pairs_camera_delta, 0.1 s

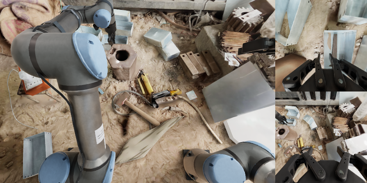R 377 -129 411, 0 -11 99, 100 1 0, 87. L -173 -336 890, -3 46 89, 7 -88 47, 36. Camera 754, 0 -40 -92

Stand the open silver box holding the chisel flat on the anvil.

R: grip=+1 | L: position x=+0 y=+3 z=+6 rotation rx=+0.2 ry=+0.0 rz=+0.0 grip=+1
